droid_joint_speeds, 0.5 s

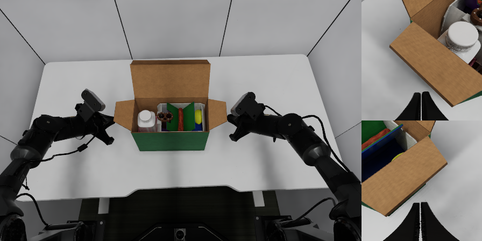R joints 8 82 -46 50 33 -75, 327 -166 193, 48 50 -72, 72 -69 1, 0. L joints 3 80 -46 -53 41 86, 328 210 187, 47 -50 -73, -73 -68 0, 0. Camera 1 -1 880, 42 -1 -91, -1 -100 0

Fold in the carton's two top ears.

[0.01, 0.04, 0.00, 0.08, -0.01, -0.09, 1.00, 0.00, 0.00, -0.01, 0.00, 0.00, 0.00, 1.00]
